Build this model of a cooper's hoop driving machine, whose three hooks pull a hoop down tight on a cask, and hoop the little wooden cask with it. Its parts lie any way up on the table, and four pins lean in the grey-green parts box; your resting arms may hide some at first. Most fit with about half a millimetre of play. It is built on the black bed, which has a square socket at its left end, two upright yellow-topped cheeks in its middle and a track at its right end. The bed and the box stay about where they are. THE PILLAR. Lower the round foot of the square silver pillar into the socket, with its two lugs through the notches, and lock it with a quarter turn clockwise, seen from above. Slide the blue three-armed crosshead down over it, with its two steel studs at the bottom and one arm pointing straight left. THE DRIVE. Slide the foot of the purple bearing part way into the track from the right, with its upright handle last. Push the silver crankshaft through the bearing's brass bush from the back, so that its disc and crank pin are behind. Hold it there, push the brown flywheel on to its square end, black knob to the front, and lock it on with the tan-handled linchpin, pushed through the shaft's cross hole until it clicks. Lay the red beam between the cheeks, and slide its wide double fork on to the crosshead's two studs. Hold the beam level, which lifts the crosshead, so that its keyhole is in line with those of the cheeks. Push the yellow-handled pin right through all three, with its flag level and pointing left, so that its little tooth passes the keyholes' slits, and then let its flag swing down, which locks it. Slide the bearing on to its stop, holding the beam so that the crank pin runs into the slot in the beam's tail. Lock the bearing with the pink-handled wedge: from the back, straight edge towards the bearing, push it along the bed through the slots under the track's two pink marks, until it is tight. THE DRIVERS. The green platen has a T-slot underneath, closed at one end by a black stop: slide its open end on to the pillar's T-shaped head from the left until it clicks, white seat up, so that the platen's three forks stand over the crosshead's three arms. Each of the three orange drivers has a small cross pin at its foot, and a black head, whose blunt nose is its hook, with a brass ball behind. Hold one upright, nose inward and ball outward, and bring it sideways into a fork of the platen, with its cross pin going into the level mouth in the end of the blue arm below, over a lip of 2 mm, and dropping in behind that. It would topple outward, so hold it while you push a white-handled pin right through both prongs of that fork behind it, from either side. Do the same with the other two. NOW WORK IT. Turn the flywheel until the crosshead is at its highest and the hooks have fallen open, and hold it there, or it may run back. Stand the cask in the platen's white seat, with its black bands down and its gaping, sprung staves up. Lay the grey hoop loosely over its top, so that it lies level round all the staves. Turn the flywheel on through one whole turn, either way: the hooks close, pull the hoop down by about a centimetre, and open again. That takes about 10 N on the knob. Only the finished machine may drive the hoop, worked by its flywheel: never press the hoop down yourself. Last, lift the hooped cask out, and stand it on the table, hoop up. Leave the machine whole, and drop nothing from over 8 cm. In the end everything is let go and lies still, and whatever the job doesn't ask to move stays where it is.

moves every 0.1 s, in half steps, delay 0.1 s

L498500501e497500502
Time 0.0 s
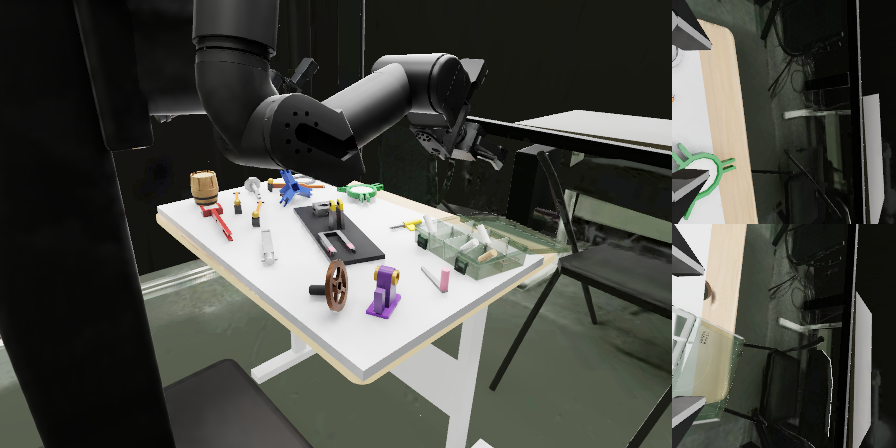C523 R569557462555557561574500432107e477523373 L494560549569559543551503414107e390524477

L491498504e489498505
L481496508503500500500e475494510
L470494514504500499500e461488518
L464494515506500498500e450484523
L457490518507498500500e441478527
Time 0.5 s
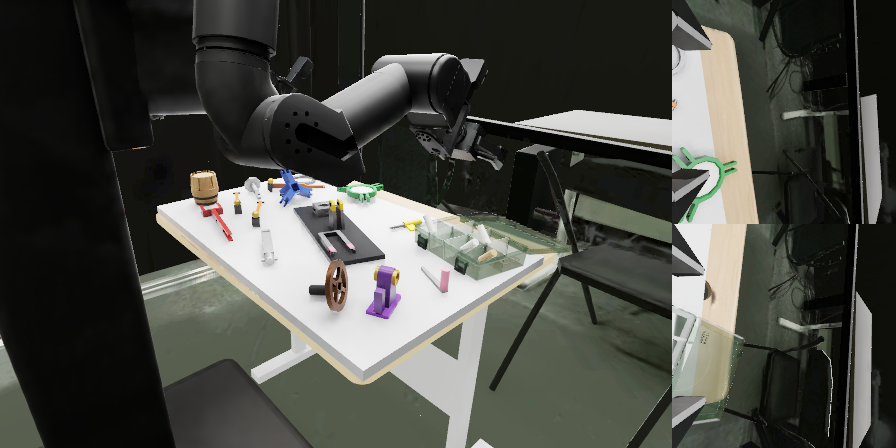C523 R569557462555557561574500432107e477523373 L491559550569557544551504414107e384522480

L452486515e435472533
L452480515504502499500e429464538
L450476513e425454543
L450474509504502499500e424444549
L453468503502502499500e426436552
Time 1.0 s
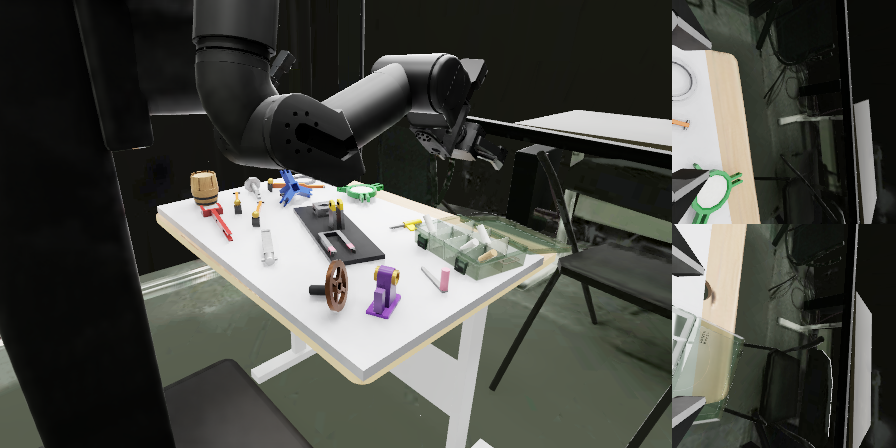C523 R569557462555557561574500432107e477523373 L481555553570555545551505414107e369515488

L458468496e433428557
L464466491496502501500e442420563
L470470482491502501500e450414567
L475472476491502504500e462410571
L480478465487502506500e475406572
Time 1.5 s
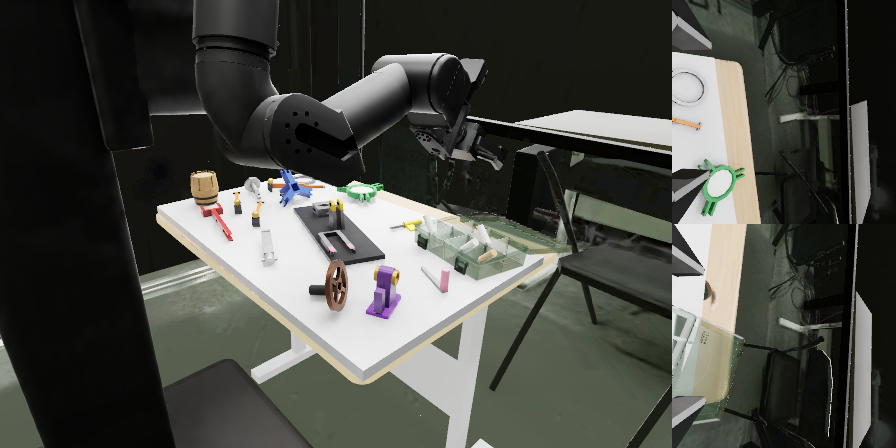C523 R569557462555557561574500432107e477523373 L471546551571556542551501414107e353494505

L483484458484502509500e489406574
L485492452482500513500e503408574
L485500444479500515500e517412573
L485508437477500519500e531418571
L482516432477498523500e544426569
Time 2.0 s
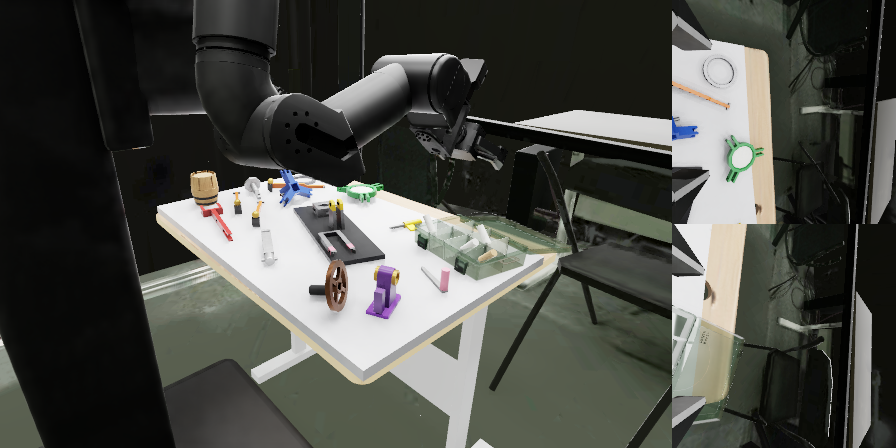C523 R569557462555557561574500432107e477523373 L468543541566568534552492415107e352473522

L478520427477498526500e555436564
L471524425476498529500e560444558
L467526425480498531500e567454553
L463528423481498533500e573462549
L455528426483498534500e573470541
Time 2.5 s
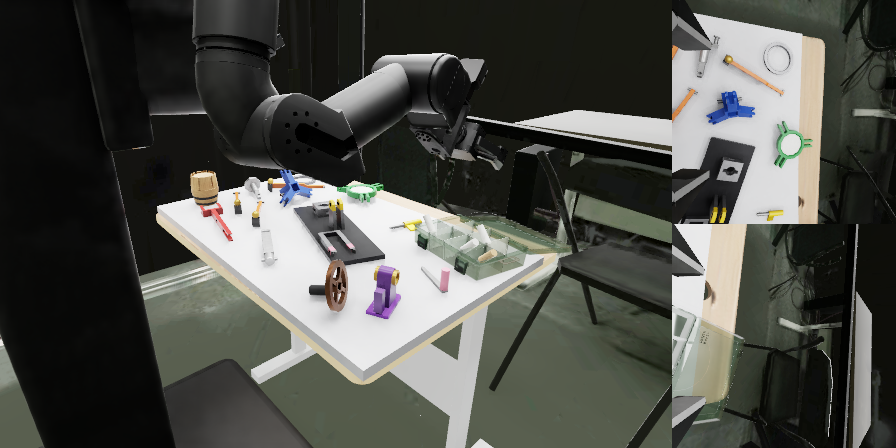C523 R569557462555557561574500432107e477523373 L460549521543589519559488420107e367457538

L455524429486498532500e569480535
L454520435488500531500e564486528
L456516441488500528500e557490521
L462510453493500525500e550494516
L466508463495502521500e541498513
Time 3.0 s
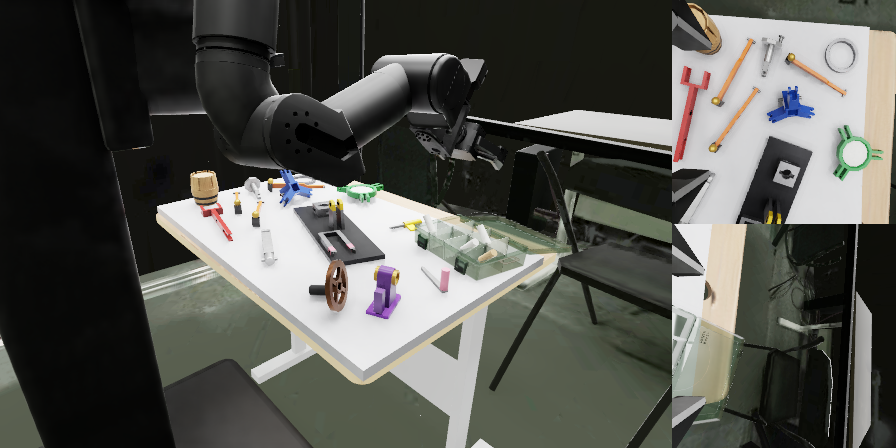C523 R569557462555557561574500432107e477523373 L448554506516598508563496423107e383452546

L475506471495502513500e530498508
L486502483497502507500e518500505
L493500493e507502503
hold
hold
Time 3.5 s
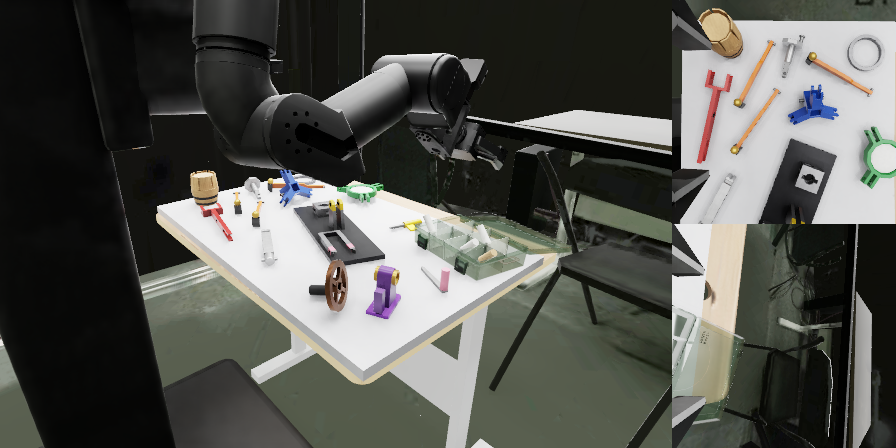C523 R569557462555557561574500432107e477523372 L444555501508600506563500422107e388452547

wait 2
R501500494e499500496
R505502482499502498500e501496484
R507506465498504497500e502492469
R512508445495504496500e503488452
R515508428495506496500e505482438
R518502414494508495500e507474424
R516500405491508494500e509464413
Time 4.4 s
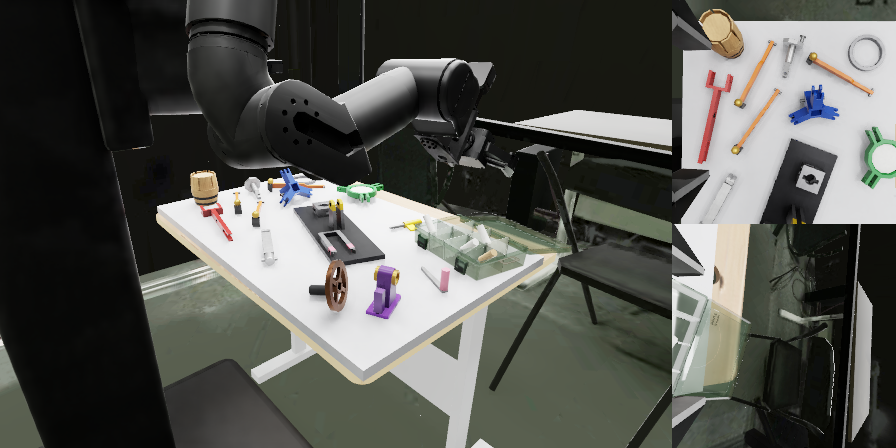C523 R572558450559557557571497429107e478520361 L444555501508600506563500422107e388452547

R518490401491508494500e513454408
R516482401493506493500e517444402
R515474404491506491500e521432402
R511470411491506494500e529420406
R506460425492504496500e538410412
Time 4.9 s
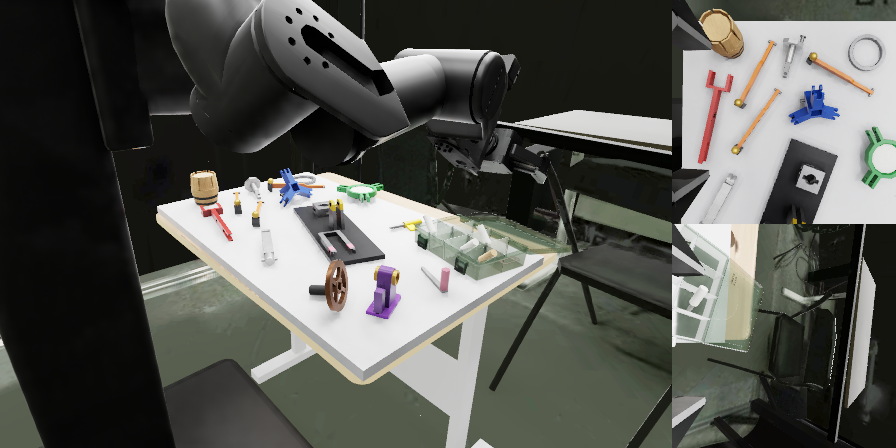C523 R576554429565556550566490425107e482509341 L444555501508600506563500422107e388452547

R500456441493502497500e545402422
R493458459493500500500e554396435
R487460475493498505500e565394449
R478466493494498509500e572394466
R469474507494500512500e579398483
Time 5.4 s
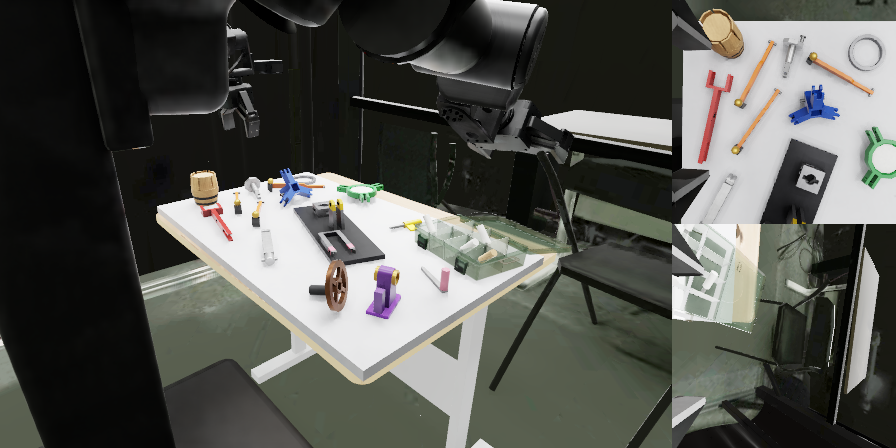C523 R575543416567559546564488424107e495484322 L444555501508600506563500422107e388452547

R455486522492498516500e584404502
R441498532492498520500e589416518
R431510537490498524500e589428533
R418522536488498528500e587442547
R406528537486500529500e585456558
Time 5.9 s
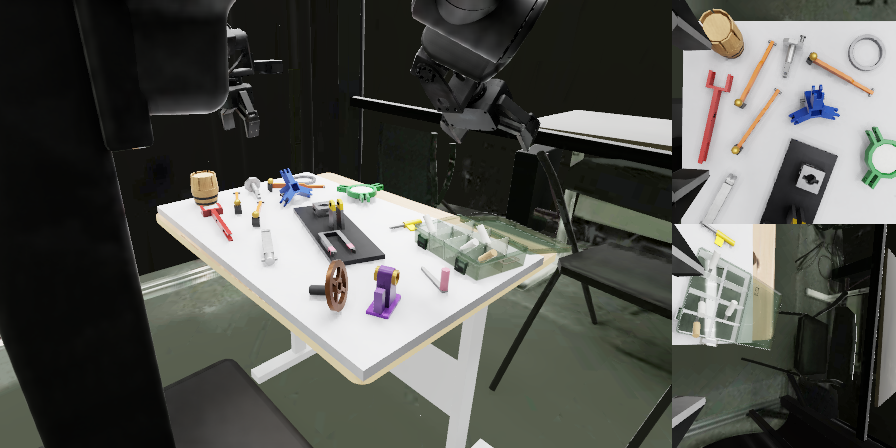C523 R562541422555573540564495423107e518461325 L444555501508600506563500422107e388452547

R394536531483500532500e581472566
R385538525481498533500e571486570
R382538517481500533500e562498571
R382536510480500531500e555508571
R385532503479498529500e546516568
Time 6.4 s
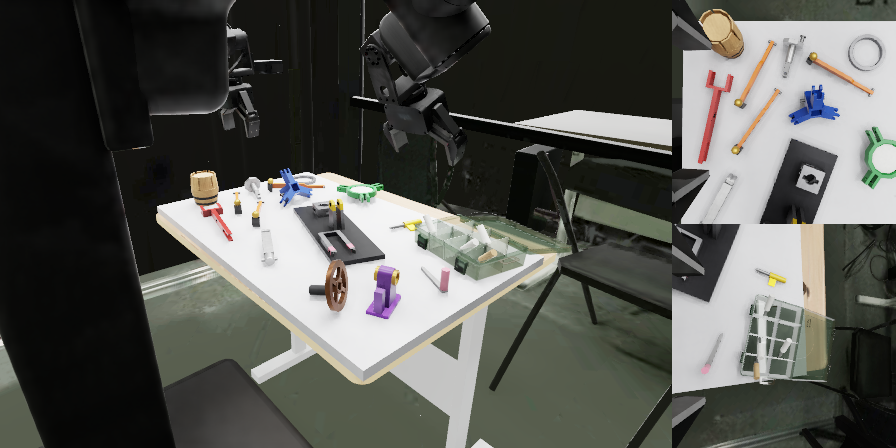C523 R536549428532591526562501422107e536455342 L444555501508600506563500422107e388452547

R390524497478496528500e537522562
R399518493480496524500e528524556
R414514492484498519500e522524548
R429510489484498516500e516520540
R447506491489498512500e511516529
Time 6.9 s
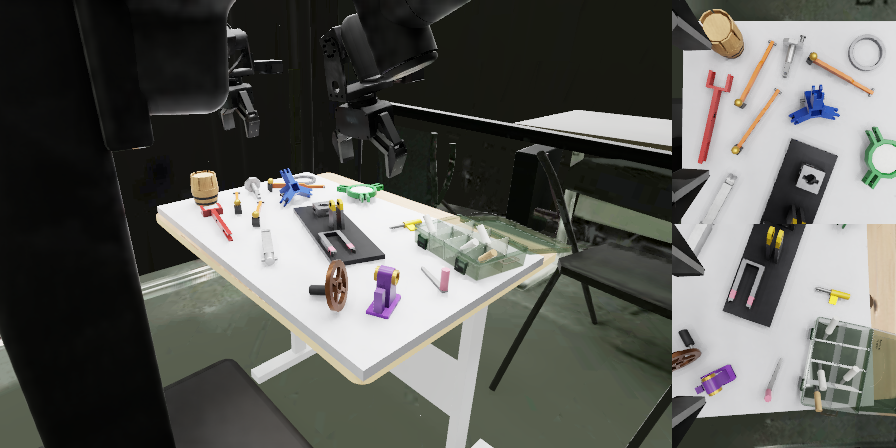C523 R511555426512599509563500422107e544460355 L444555501508600506563500422107e388452547

R468502496495498506500e504510517
R486500498e502504506
R496500501
hold
hold
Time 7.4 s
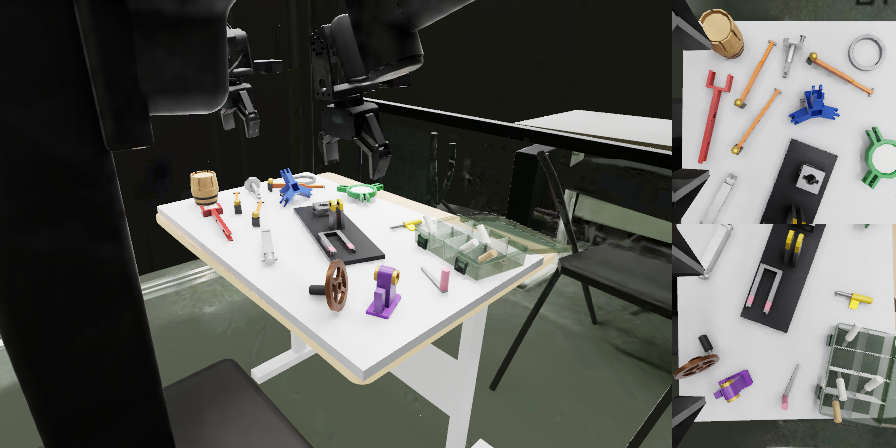C523 R506555425508600506563499423107e546462359 L444555501508600506563500422107e388452547

hold
R478510503504486502500
R460522506510472503500
R449528504510466503500
R448528502510468503500
R446528504511468502460
R448530502511468502460
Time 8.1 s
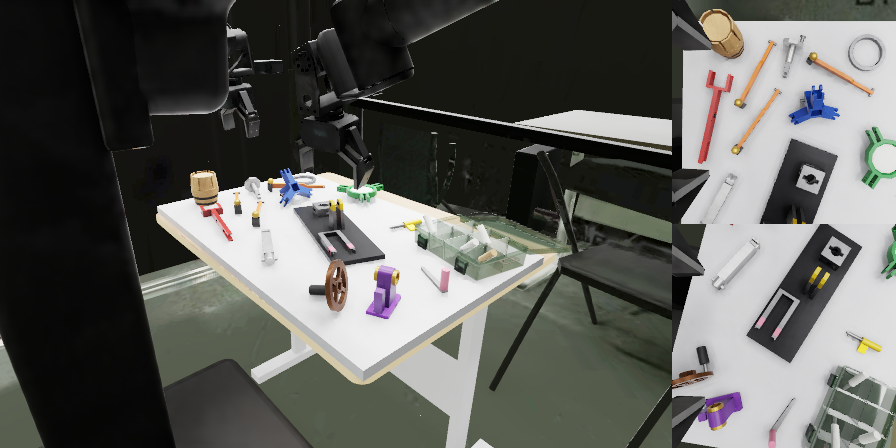C523 R496560428504599517580507441104e547466364 L444555501508600506563500422107e388452547

R446532504510466500460
R449532504512466499460
R446532504512468499471
R449534504510470498483
R449536507512468496495
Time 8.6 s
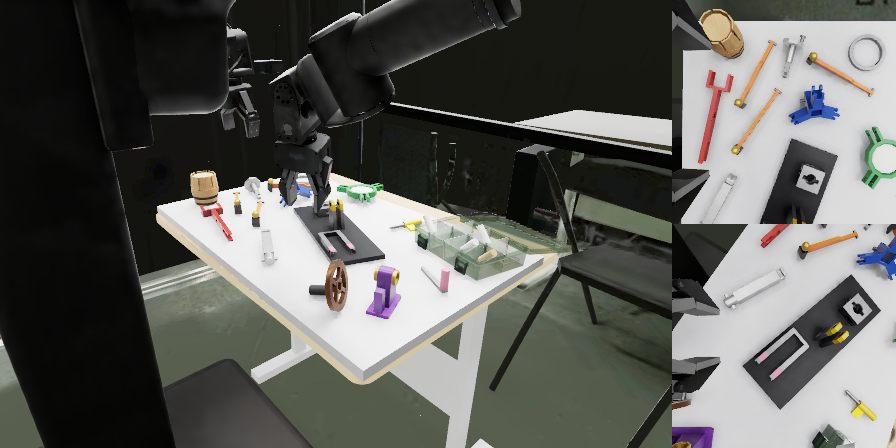C523 R483567430499596529594511468042e547473373 L444555501508600506563500422107e388452547

R451538507512468496500
R453540509512468496500
R456542511514468495500
R473526504508482497500
R480524502508484497500
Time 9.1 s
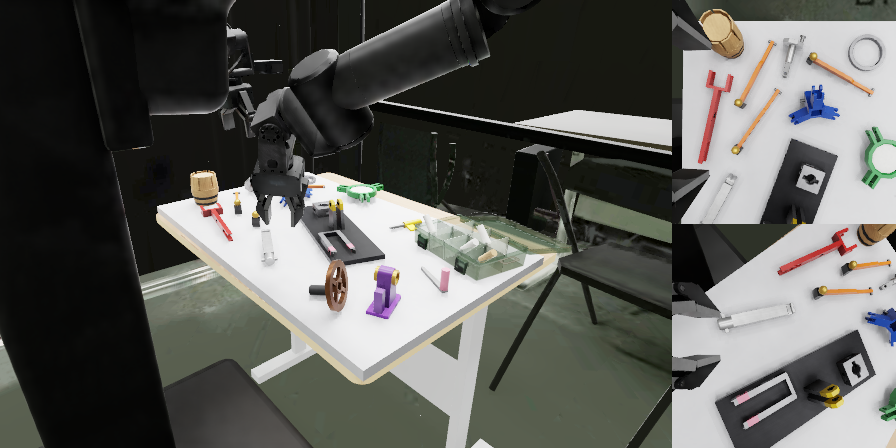C523 R472576434493592539599509496040e544482383 L444555501508600506563500422107e388452547

R480528509511480495500
R477530506507482495500
R485518503503490498500
R491514504503492498500
R492516506505490497500
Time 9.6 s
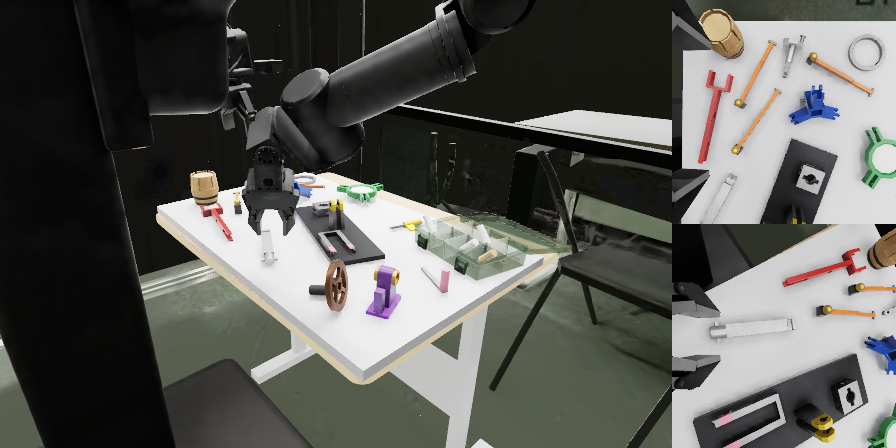C523 R468581436491589544599506509040e542486388 L444555501508600506563500422107e388452547

R492516506506490498500
R492516503503492498500
R495514503503492498500
R493512505505492497500
R495514503503492498500
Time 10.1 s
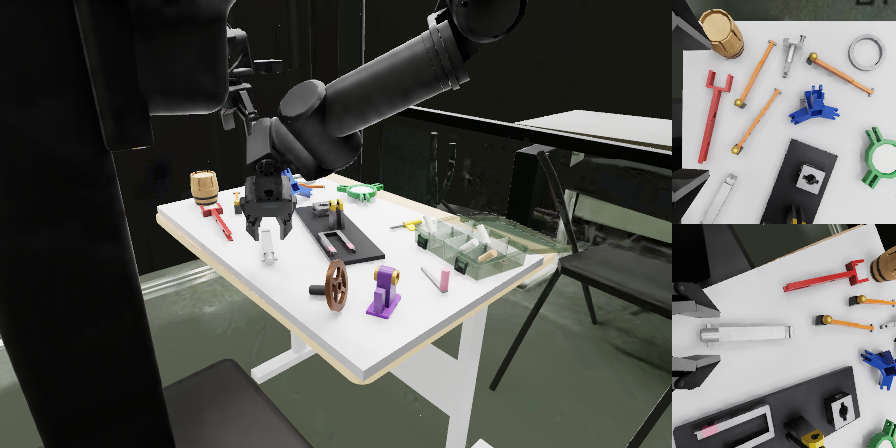C523 R466585438490587547599503517040e541489391 L444555501508600506563500422107e388452547

R496510501
R498504501
hold
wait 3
R498524511500500503500 L530490504493498490500
R496548525499500506500 L556478507483498480500
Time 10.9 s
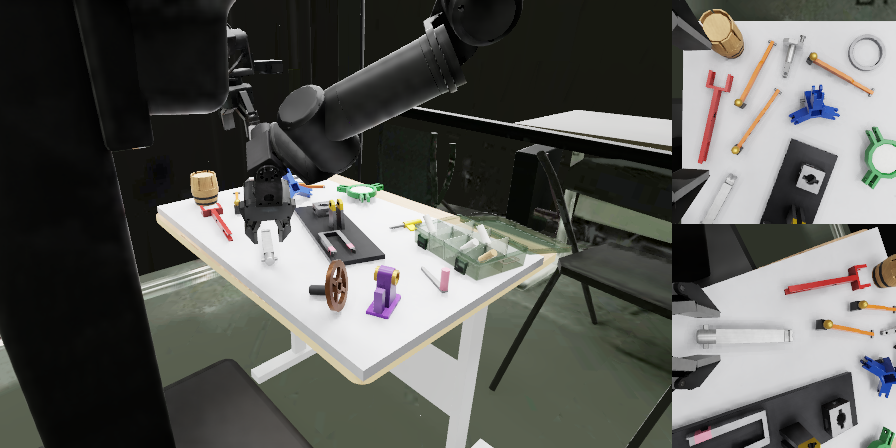C523 R465587438488587548598503520040e540490392 L444555500508600504563498422107e388452547

R498536521 L548480515490498483500
R496524515 L547478518491496484500
R493524515498500504500 L561472513485498479500
R496522515 L557472518489498481500
R501510509501500502461 L555472520489496481460
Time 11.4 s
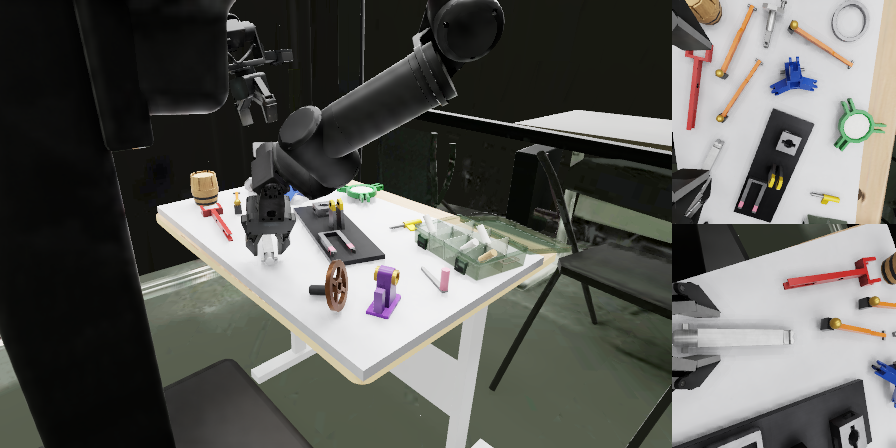C523 R464595443486587547598506520040e537494395 L457549502524597491562478424107e383450546

R500502503501500502461 L565470515484496477460
R500500500500500500473 L556474517488498479460
R502502499500500500481 L556476517489498481460
R502502499500500500481 L564474514485498479471
R502502499500500500481 L556476514487498482482
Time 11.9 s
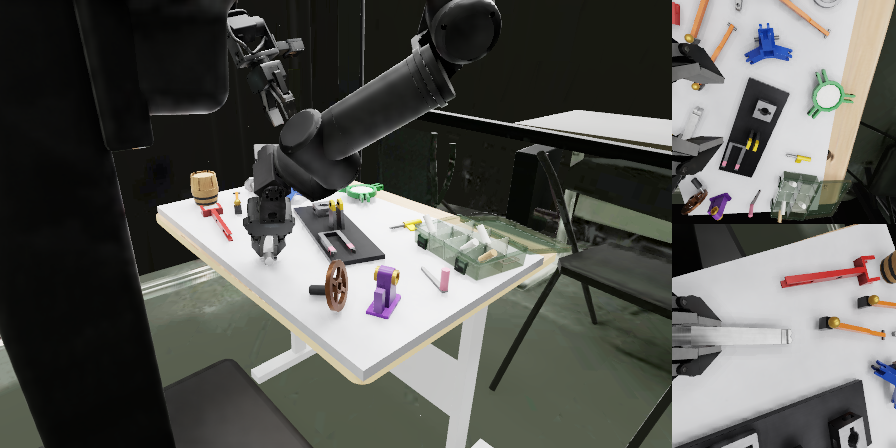C523 R464596444485587547598506520021e536494396 L471543504541589479557457430050e382449545

L555480512486498483494
L566478510482498478500
L556482510487498482500
R502490499 L556486507487498482500
R502480499 L567484504483498480500
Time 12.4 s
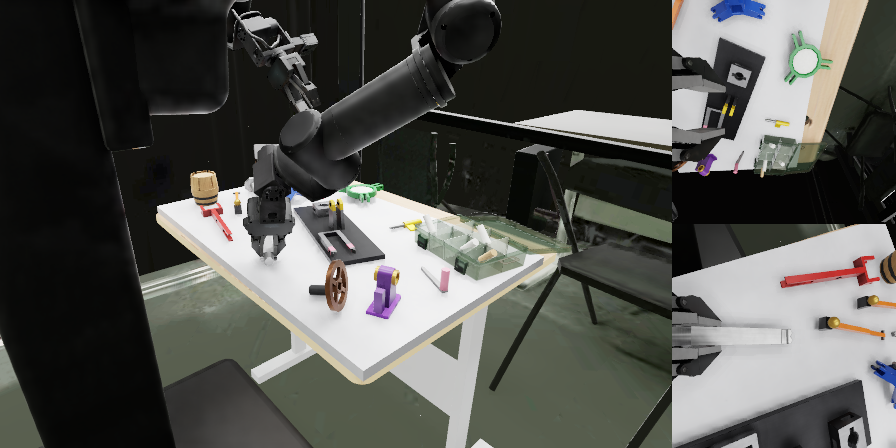C523 R464596444485587547598506520021e537494396 L486537506556577468549438438038e388447547

R501478502 L556488507487498485500
R501470502 L558492503487500482500
R503458500 L568492499482500478500
R501460502 L556498500486498483500
R512454514505502504490 L557504494487498485500
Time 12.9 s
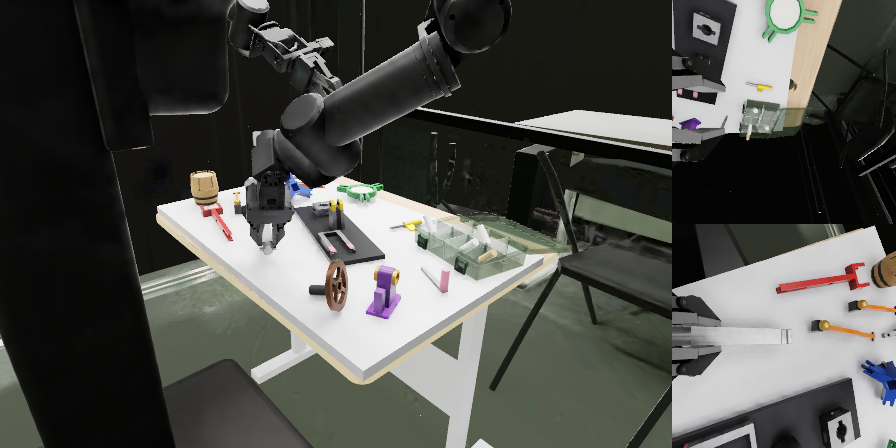C523 R464589443485587547598506520021e539490395 L502534506568560458537422449038e399449549

R522444521509502506490 L566508485483498480500
R520460518508502501490 L542508490490500485500
R523462523508502501490 L510508498
R531452530511502505490
R538448537512502506490
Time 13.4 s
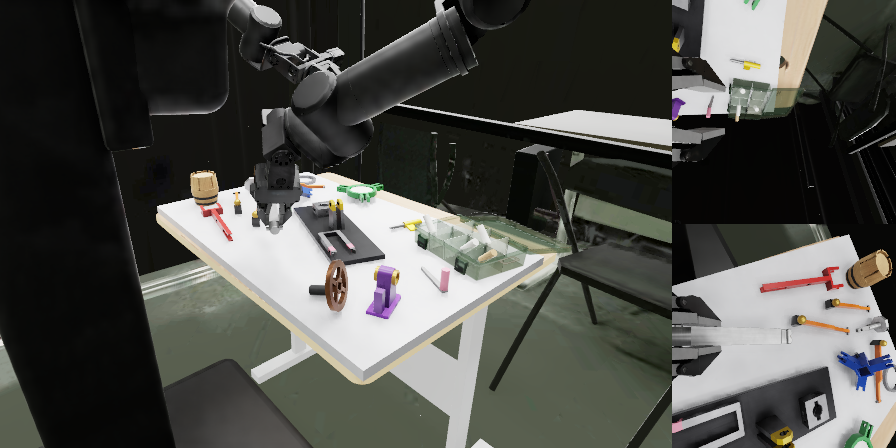C523 R468579447483584552598508520021e543483392 L511535504574549454530415456038e407453549

R542452539511502505490
R546452544512502504490
R547452545513502505490
R547456545513502505490
R551458547512502504490
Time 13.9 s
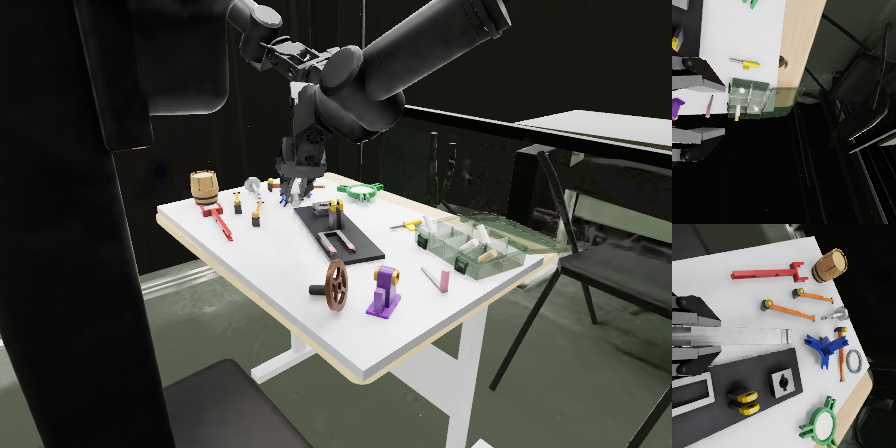C523 R478568457479577560597512520021e548473387 L511535504574549454529415456038e407453549

R549460546512502504490
R553460548512502504490
R553462548512502506490
R553464548512502504490
R555466547512504504490
